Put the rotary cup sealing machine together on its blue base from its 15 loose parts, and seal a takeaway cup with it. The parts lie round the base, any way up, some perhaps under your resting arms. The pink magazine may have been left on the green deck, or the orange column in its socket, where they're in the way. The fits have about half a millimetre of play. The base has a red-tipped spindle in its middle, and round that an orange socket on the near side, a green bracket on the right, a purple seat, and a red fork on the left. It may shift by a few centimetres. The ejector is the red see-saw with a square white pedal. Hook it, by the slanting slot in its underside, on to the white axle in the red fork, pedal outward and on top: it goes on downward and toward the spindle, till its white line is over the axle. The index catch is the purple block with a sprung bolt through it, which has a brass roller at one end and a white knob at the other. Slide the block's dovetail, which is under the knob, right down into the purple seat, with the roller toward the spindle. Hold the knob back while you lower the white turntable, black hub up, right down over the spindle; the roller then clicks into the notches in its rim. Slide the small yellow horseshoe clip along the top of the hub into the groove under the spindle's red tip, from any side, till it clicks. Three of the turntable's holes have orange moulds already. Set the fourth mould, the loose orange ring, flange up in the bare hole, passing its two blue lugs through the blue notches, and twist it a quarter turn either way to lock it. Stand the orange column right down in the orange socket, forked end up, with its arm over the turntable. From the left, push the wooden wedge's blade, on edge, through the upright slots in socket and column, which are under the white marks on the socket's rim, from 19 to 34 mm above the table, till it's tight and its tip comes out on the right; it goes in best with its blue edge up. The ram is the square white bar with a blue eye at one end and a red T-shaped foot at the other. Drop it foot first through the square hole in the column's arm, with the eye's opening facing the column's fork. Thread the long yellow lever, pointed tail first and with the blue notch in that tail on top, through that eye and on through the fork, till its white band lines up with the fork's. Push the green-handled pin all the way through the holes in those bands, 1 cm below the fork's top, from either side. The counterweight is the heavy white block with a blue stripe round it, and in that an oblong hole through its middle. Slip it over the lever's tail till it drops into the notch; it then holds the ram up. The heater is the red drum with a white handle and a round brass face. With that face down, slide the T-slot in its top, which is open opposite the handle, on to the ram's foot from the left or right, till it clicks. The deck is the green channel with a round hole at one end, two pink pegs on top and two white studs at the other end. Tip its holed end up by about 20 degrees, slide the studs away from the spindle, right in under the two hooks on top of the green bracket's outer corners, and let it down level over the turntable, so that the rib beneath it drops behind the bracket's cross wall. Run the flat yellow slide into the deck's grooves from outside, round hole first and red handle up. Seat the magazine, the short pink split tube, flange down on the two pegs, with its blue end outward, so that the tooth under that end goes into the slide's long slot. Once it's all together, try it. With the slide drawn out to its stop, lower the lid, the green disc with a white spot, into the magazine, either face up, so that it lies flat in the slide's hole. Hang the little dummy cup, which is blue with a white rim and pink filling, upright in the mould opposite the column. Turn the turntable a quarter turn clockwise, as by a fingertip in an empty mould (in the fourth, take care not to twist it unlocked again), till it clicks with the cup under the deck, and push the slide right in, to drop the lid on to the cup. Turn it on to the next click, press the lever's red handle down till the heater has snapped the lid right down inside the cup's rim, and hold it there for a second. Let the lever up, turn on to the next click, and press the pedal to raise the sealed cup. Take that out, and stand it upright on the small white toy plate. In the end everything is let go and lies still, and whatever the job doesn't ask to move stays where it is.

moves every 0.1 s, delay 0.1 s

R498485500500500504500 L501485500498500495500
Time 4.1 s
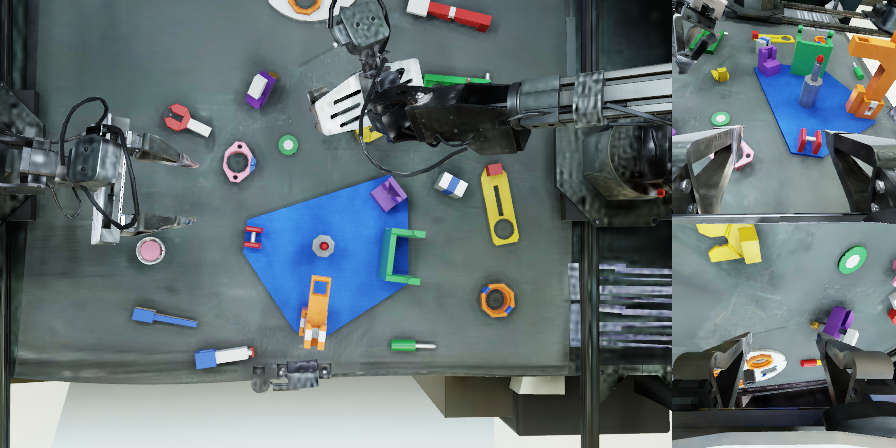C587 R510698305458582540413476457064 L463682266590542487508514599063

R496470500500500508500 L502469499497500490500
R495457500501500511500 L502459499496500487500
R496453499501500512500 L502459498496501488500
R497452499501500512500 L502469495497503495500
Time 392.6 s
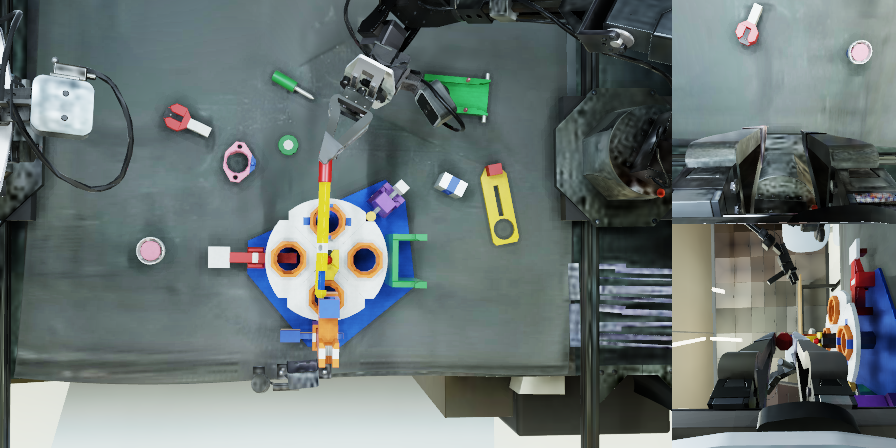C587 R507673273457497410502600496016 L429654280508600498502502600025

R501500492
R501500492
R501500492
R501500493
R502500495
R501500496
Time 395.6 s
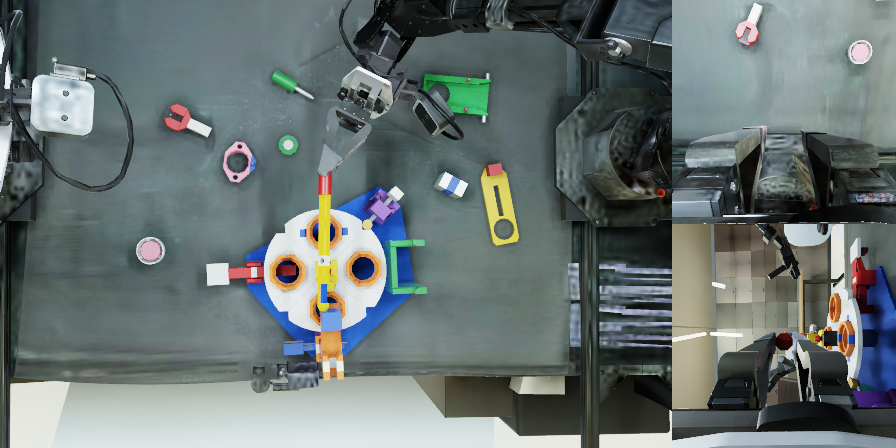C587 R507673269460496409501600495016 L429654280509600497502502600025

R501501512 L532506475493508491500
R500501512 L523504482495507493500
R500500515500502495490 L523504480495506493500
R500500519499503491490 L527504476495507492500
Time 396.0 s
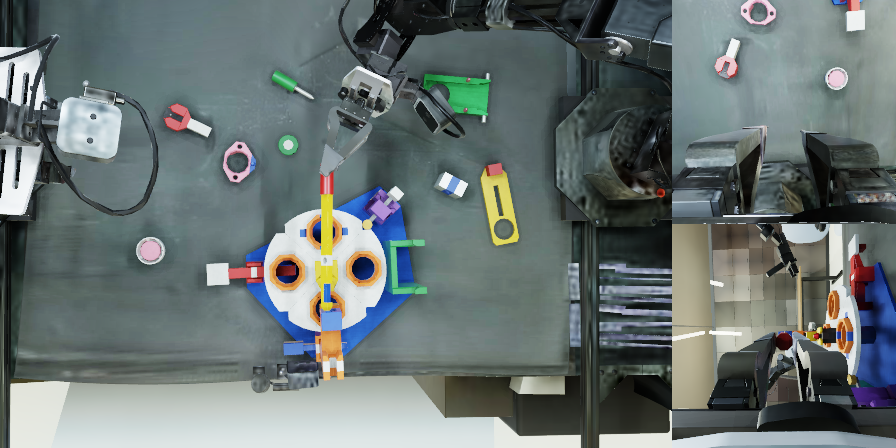C587 R507673269461497408503600496016 L438656274517598490508508599025

R500499522500504490490 L531505470493508490500
R498497524500506494490 L521503478495506493500
R498497526501507493490 L521502478495505493500
R499498528501507490490 L525503474494506491500
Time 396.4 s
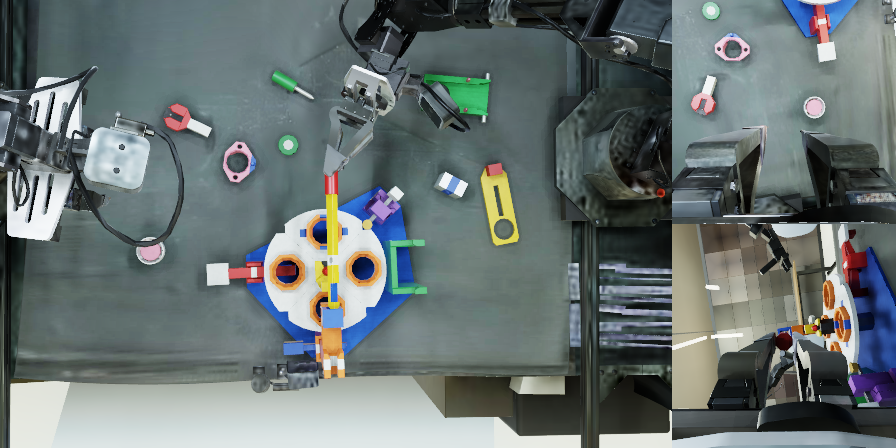C587 R509673269463501407515599495016 L447658266525595482516514598025

R500498530501508487490 L529503468493507489500
R499498528500508492490 L520501477495505492500
R498498529500508492490 L519502476495504493505
R499499529500508489490 L522502473494505492505
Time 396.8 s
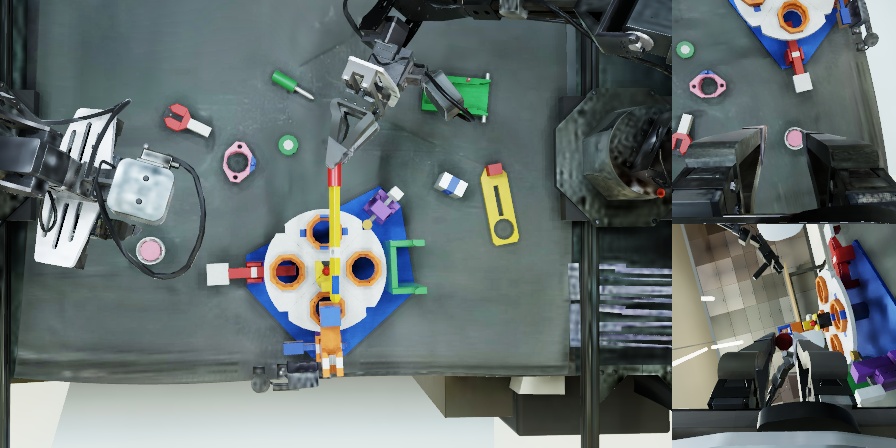C587 R509673271463506407526596496016 L455659258533591475522518596026

R500498532501509487490 L527502466492506489500
R498497529501509492490 L519500475494504492500
R498497529501509492490 L518500475494503492500
R499498530501509489490 L521500471494503491500
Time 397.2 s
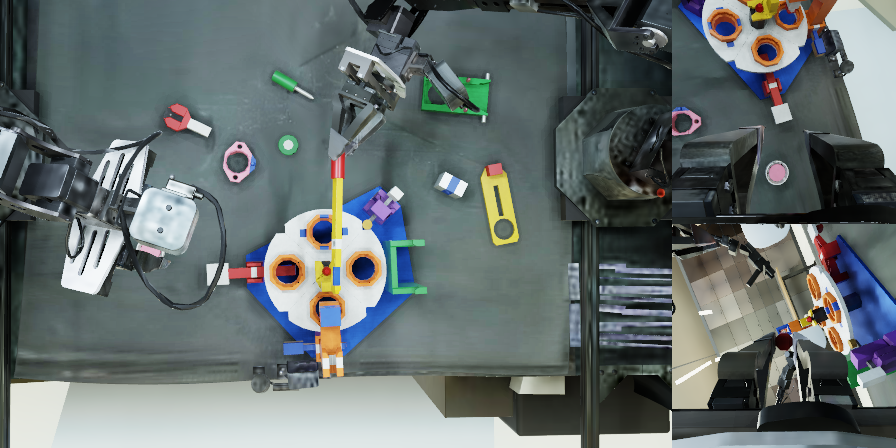C587 R510673274462512408538592496016 L463661249540586467528523593030

R499498532501509487490 L525501465492504489500
R498498529501508492490 L517499474494503492500
R498497529501508493490 L517498475494501491500
R499498530500508490490 L520499471494501489500
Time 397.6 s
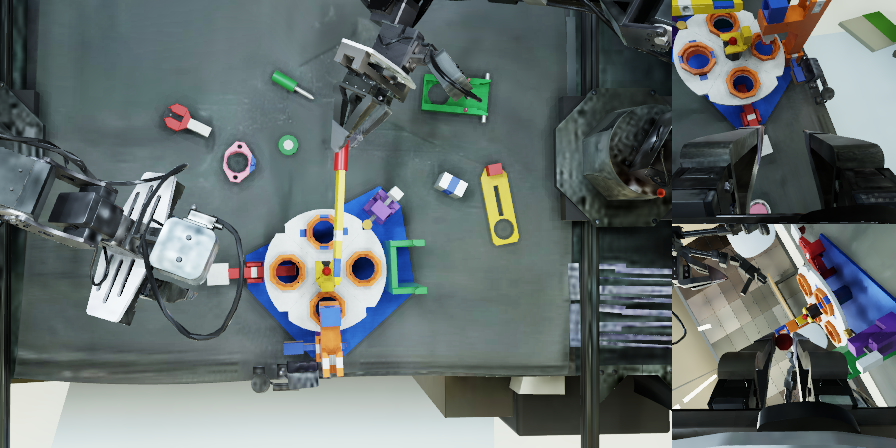C587 R511674277462518409551586496016 L470662240547579460532527591030

R499497532501509488490 L524501464493501488500
R498496530501509493490 L515500474495501491500
R496496526501508498490 L515500475495500491505
R496496523501507500490 L519500472494499488505
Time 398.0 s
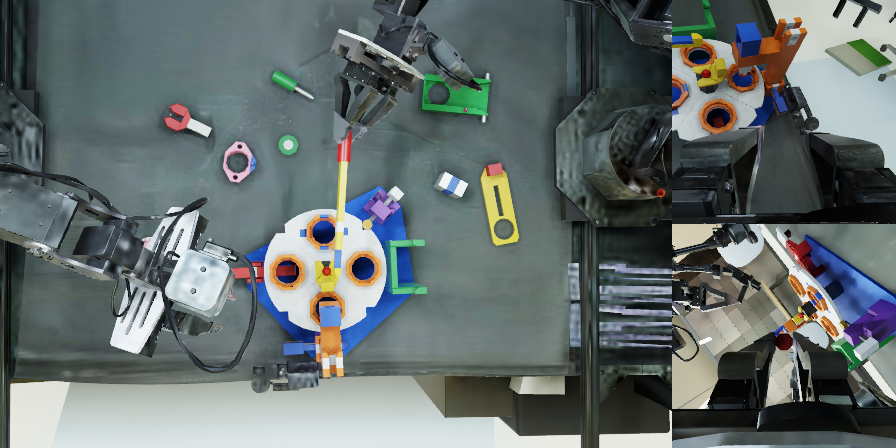C587 R512673279463523410560580495016 L478664230556569454535530589032

R496497522500507500490 L522502467493498487500
R496497522500507501490 L522504465493496486500
R496496522500507501490 L523506466493494484500
R496497522500507501490 L517504472495495486500
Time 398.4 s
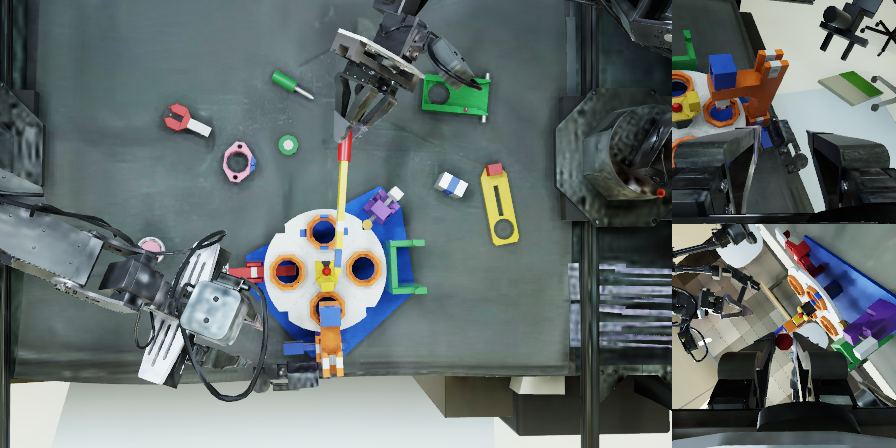C587 R512674279463523410561579495016 L486667219568556453535532588034

R496497522500507501490 L515506476497493486500
R496497522500507501490 L515510477497490484500
R496497522500507501490 L512514479498486483506
R496497522500507500490 L508514482500485482506
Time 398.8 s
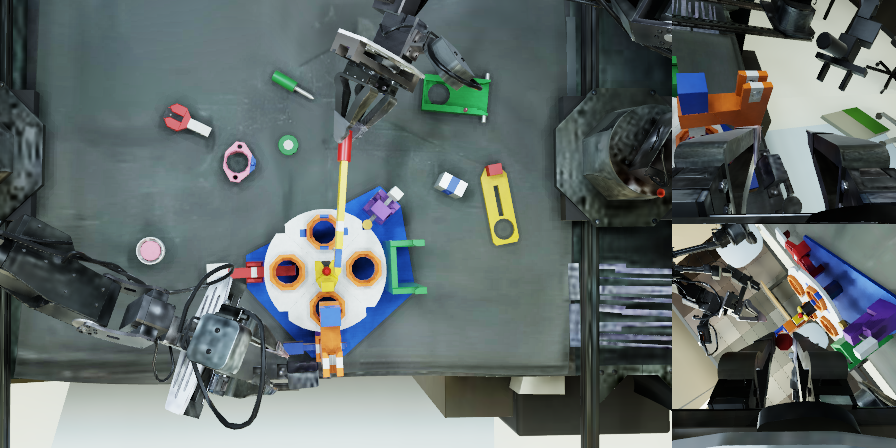C587 R512674279463523410561579495016 L491671212580543458532529590036

R495497522500507501490 L502513491503485482505
R495497522500507501490 L499512496504485482500
R496497522500507501490 L494509501507485482500
R496497522500507501490 L490508504508485483500
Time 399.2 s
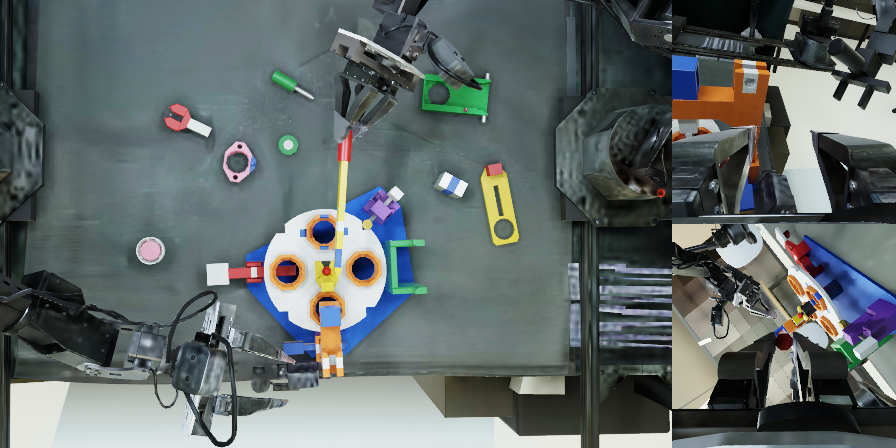C587 R512674279463523410561579495016 L493678209593527475520520596042

R496497522500507501490 L485506505509486483500
R496496522500507501490 L483503507510487483500
R496497522500507501490 L488501506509489485500
R496497522500507501490 L493501506508490487500
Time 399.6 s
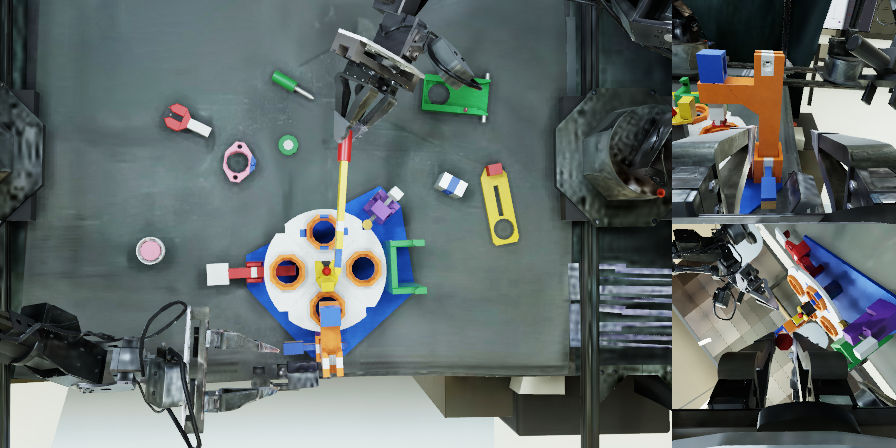C587 R512674279463523410561579495016 L488683211599510493506506600042

R496497522500507501490 L509503504505493491500
R496497522500507501490 L519503501502497494500
R496497522500507501490 L522501500500499497500
R496497518500506500490 L521499503
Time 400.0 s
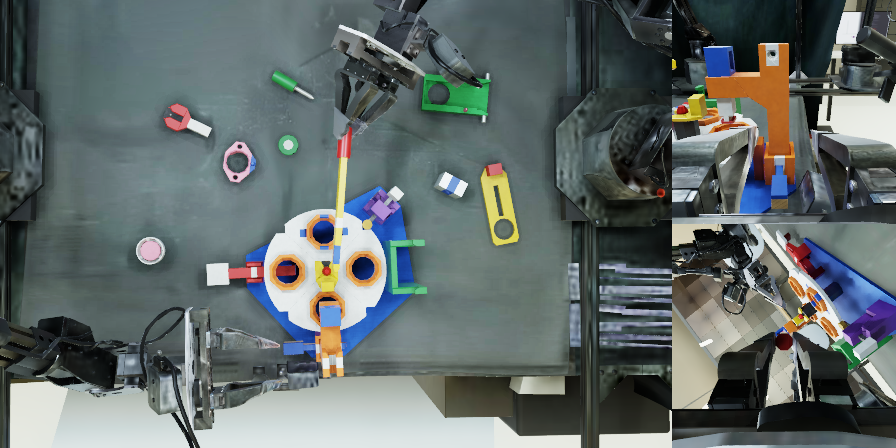C587 R512673281461523411560579494016 L490687212600502500500499600042

R497498510500503500490 L518497502
R498499504 L516496501
L514495501
L512494500
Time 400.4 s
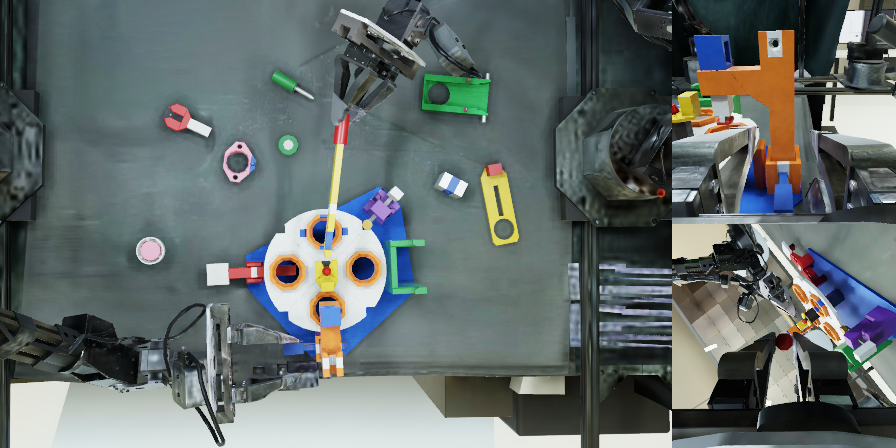C587 R511673284458523412560580493016 L496690213600502501499498600042

L510493500
L510493500
L510493501
L510492501
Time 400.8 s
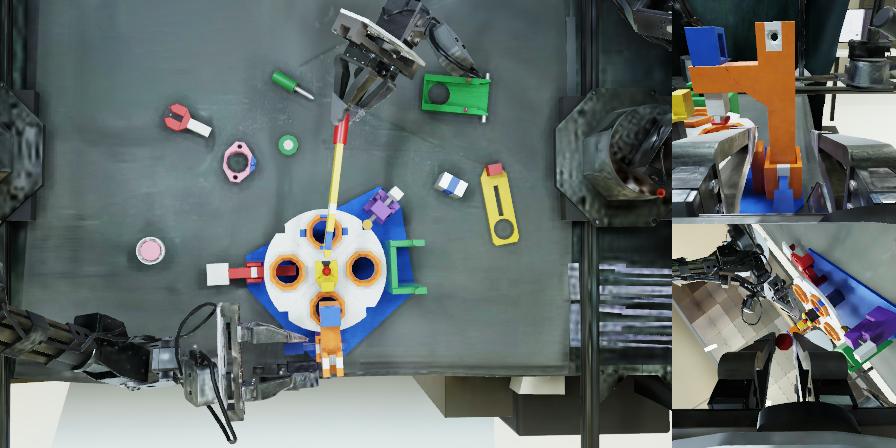C587 R511673284458523412560580493016 L499691213600502501499498600042

L507491501
L504490500
L502490499
L502490500
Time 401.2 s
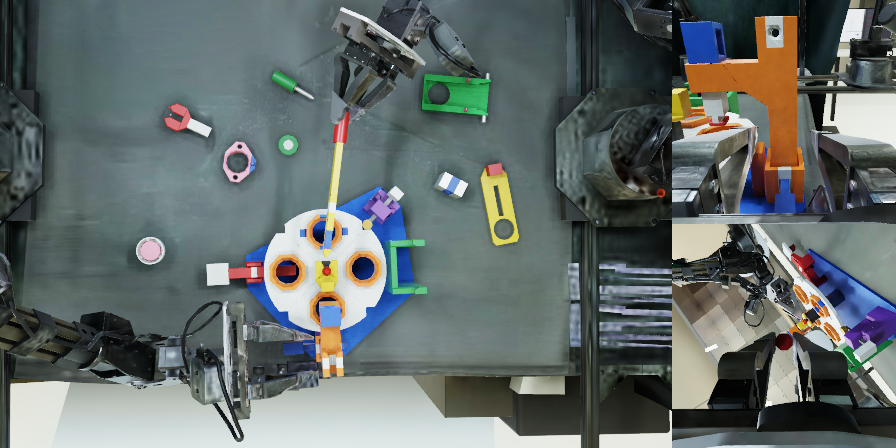C587 R511673285458523412560580492016 L500691213600502501499498600042

L502491500
L502491500
L502491501
L502491501
L502491501
L501491500
L501491500
L501491500
L501491500
L501491500
L501491500
L501491500
L501491500
L507491500
L512492501
L515492501
L514495502
L511497500
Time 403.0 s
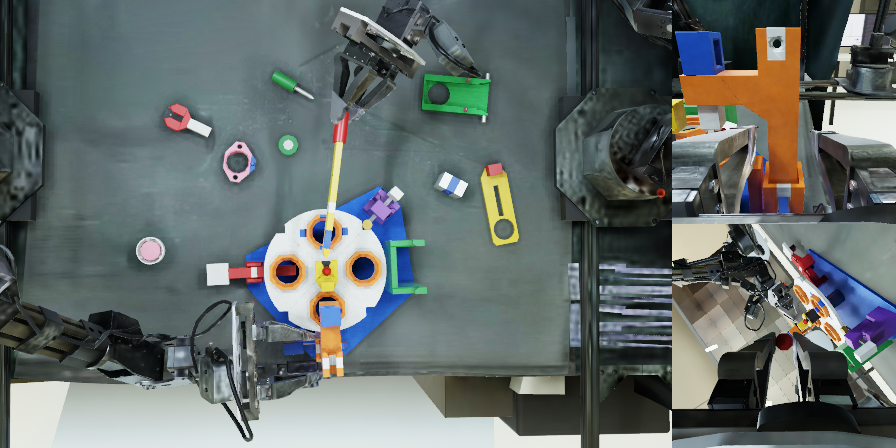C587 R511673285458523412560580492016 L504689213600501501499500600042

L510499499
L510499500
L509500500
L508500500
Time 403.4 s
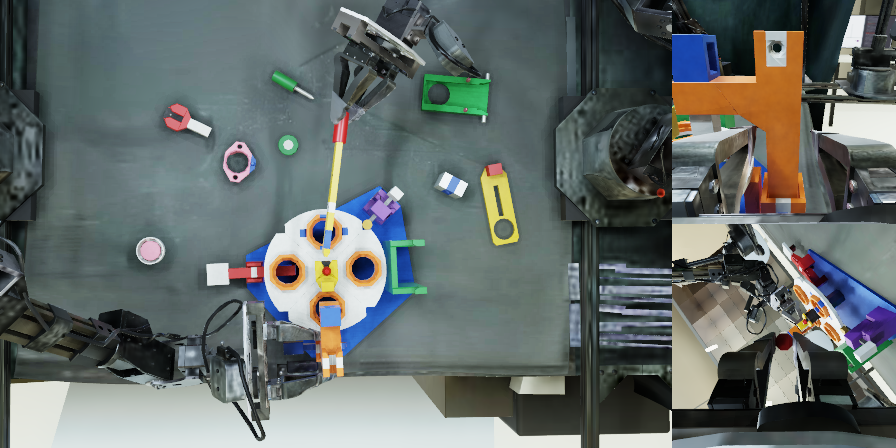C587 R511673285458523412560580492016 L507689213600501501499501600042

L505499500
L503499500
L502499499
hold
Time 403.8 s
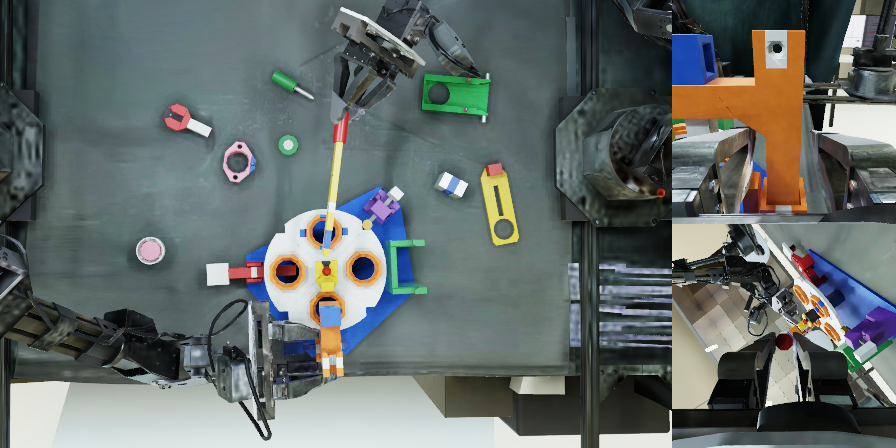C587 R511673285458523412560580492016 L508689213600501501499500600042

hold
hold
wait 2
L500500500501500500460
L500500501501500500460
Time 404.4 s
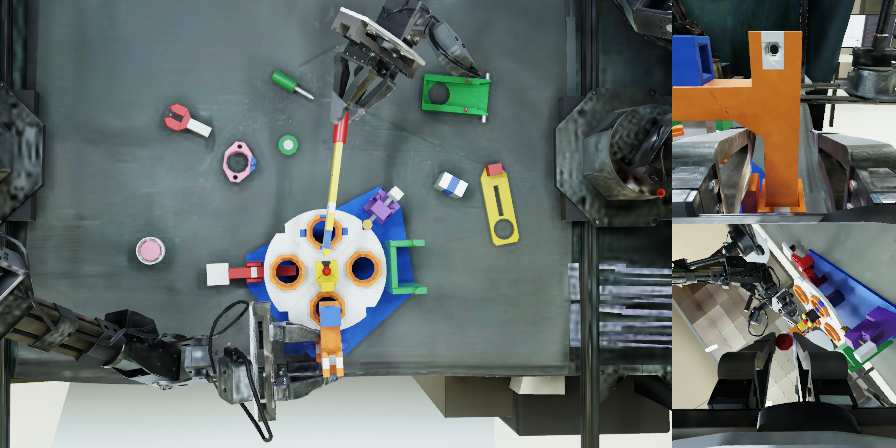C587 R511673285458523412560580492016 L509689213600501501499500600035

L500500501500500500472
L500501500500500500477
L500500501500500500477
L500501500500500500477
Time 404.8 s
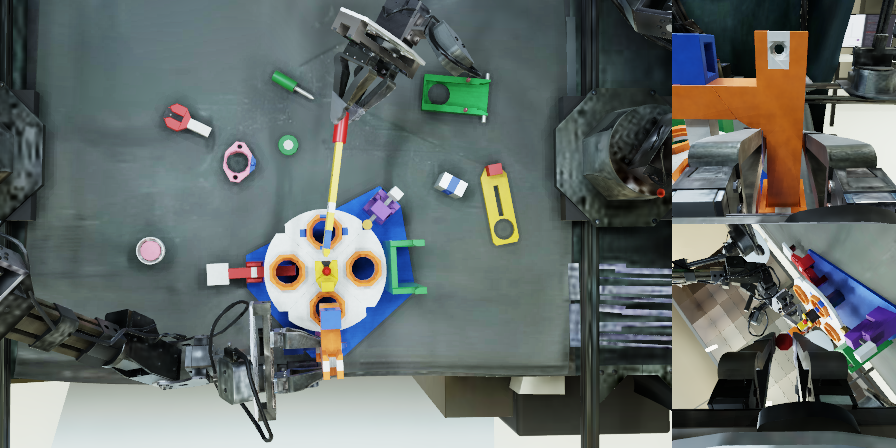C587 R511673285458523412560580492016 L509689213600501501499499600024

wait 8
L498500503500502500490
L496499506500504500490
L494500510500505500490
L492500512501505500490
L492499514500505501490
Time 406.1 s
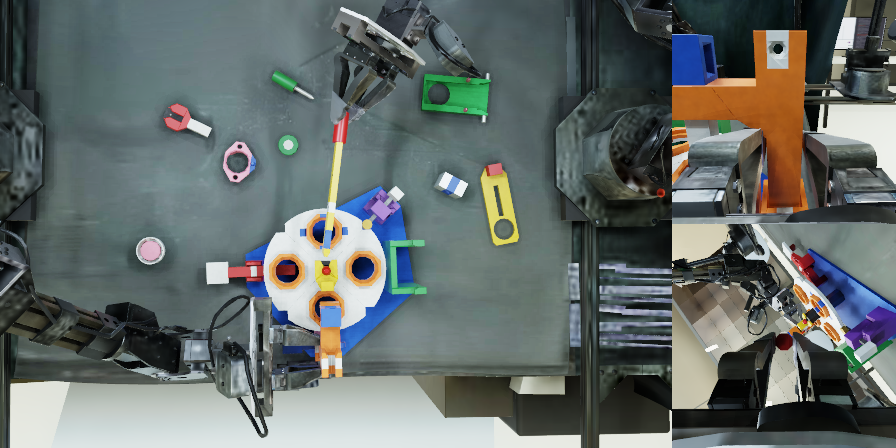C587 R511673285458523412560580492016 L508689214600499496504500600024

L492499516501505501490
L495499514
L496500516500501501490
L496500517500501501490
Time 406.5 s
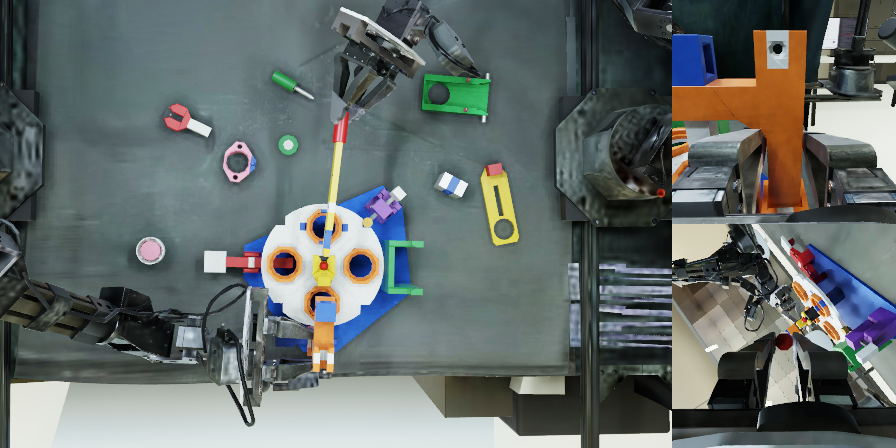C587 R511673285458523412560580492016 L506689215599500489511499599024

L496498517500501501490
L496499518500501501490
L496499520500501501490
L497499520500501501490
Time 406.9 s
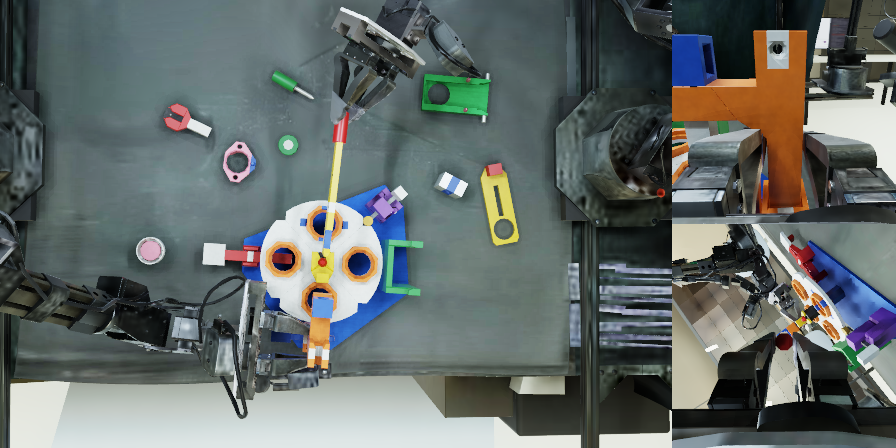C587 R511673285458523412560580492016 L504689217599500484516499599024

L498499518
L500499516
L501500516500497501490
L502499515500497501490
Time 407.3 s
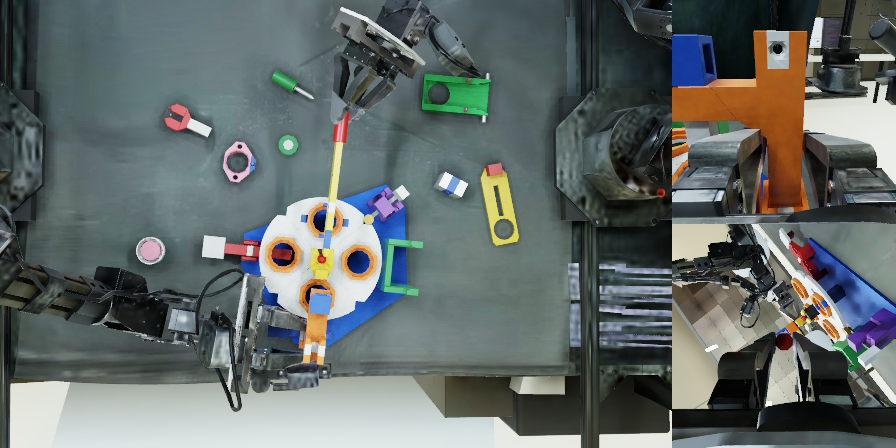C587 R511673285458523412560580492016 L504689217598500481519499598024

L501499515500496501490
L501500515500496501490
L502498515500496500490
L502499515500496500490
L501499515500496501490
L501499515500496501490
L501500515500497501490
L501499515500496501490
L501500515500496501490
L501500515500496501490
L502499515500496500490
L502500515500496501490
L502499515500496500490
L501500515500496501490
L501499515500496501490
L501499515500496501490
L501500515500496501490
L501500515500496501490
L501500515500496501490
L501500518500496501490
L502500520500496501490
L503499521500497500490
L503499522500497500490
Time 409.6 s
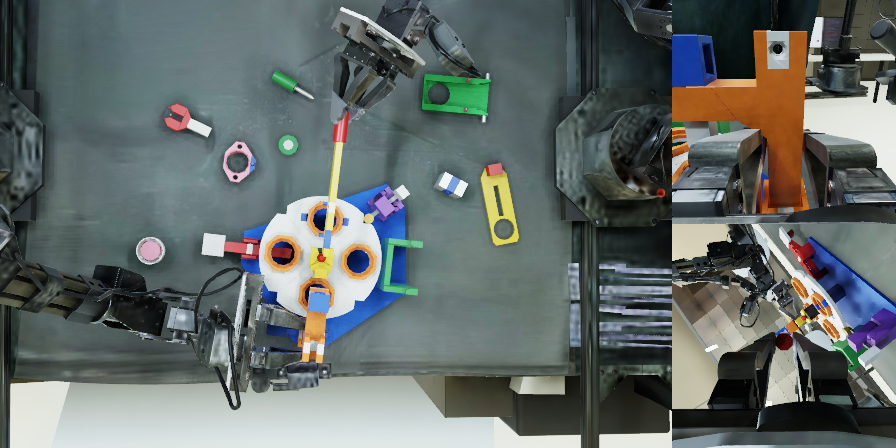C587 R511673285458523412560580492016 L503689218598500481519499598024

L504498523500496500490
L505499523500495501490
L506498521500495500490
L506499521500495500490
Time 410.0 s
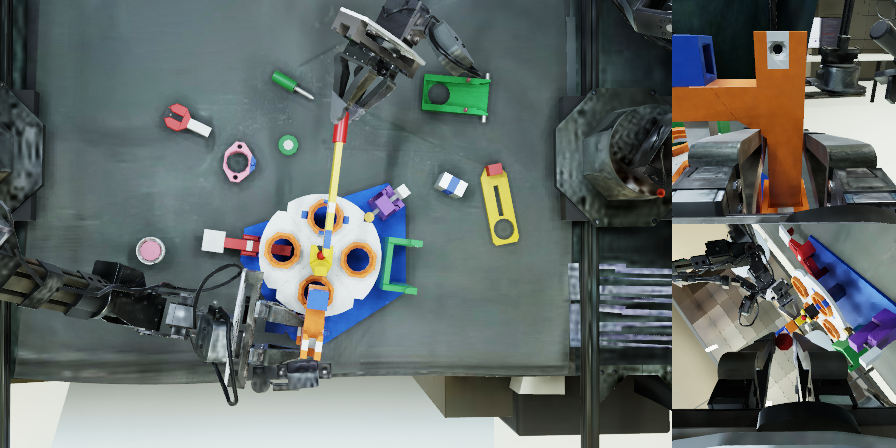C587 R511673285458523412560580492016 L503689219598500480520499598024

L506499521500495501490
L506499521500495500490
L506499518500495500490
L506499516500495500490
L505500513500495501490
L505500510500495501490
L505499509500496500490
L505500510500496500490
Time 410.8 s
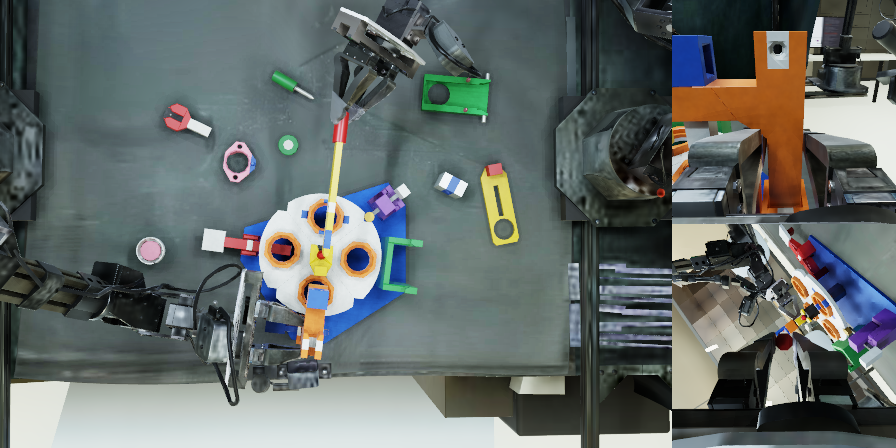C587 R511673285458523412560580492016 L503689219598500481519500598024

L505499509500497500490
L505499509500497500490
L505499509500497500490
L505499509500497500490
L505499509500497500490
L505499509500497500490
L505499509500497500490
L505499509500497500490
L504499509
L504500508
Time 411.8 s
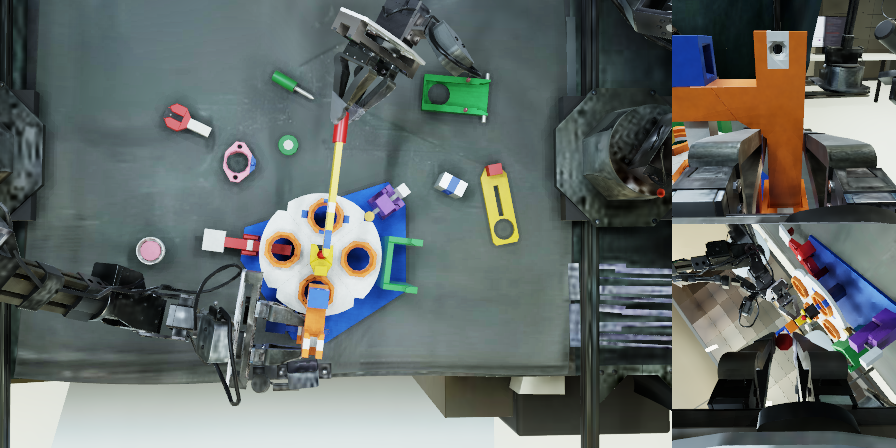C587 R511673285458523412560580492016 L503689219598501482518500598024

L504500508
L504499508
L504500508
L504500508
L504499508
R499499497 L503500508
R499500495 L504500508
R499500492 L504500508
R499500491 L504500508
R499499488 L504500508
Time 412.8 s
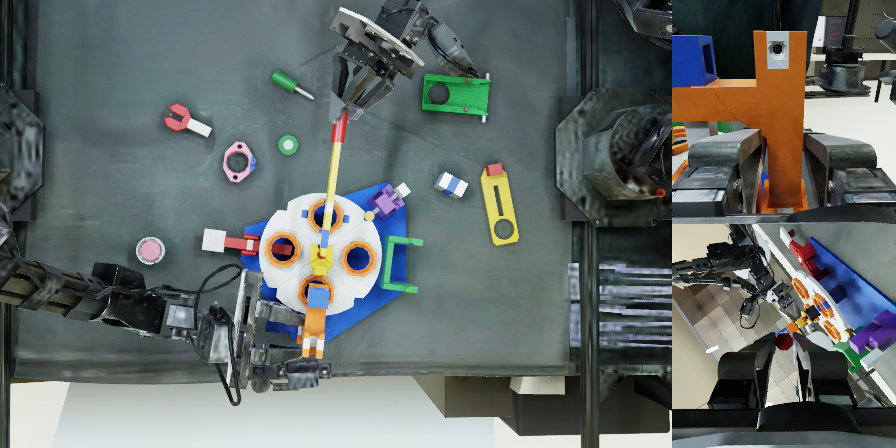C587 R510673285457523413560580492016 L503689219598501482518500598024

R499499488 L504500508
R499498488 L503499507
R499498489500500501490 L503499507
R499498489 L502500506
